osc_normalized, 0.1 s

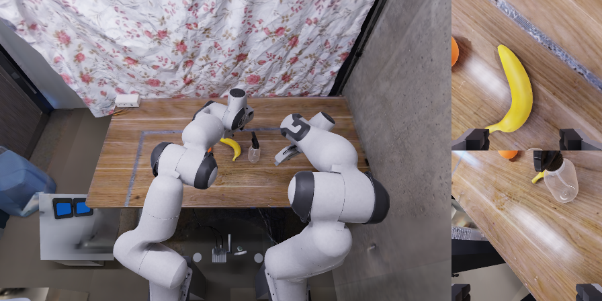R 431 -256 223, -15 49 -86, 55 -68 -48, 78. L 651 -53 147, 0 0 -100, 64 -77 0, 54. Camera -154 -18 1248, 53 2 -85, -1 -100 -2

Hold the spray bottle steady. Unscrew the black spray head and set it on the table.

[0.024, -0.005, -0.029, 0.032, -0.004, 0.016, -1.00, -0.012, -0.008, 0.050, 0.000, 0.005, -0.020, -0.43]
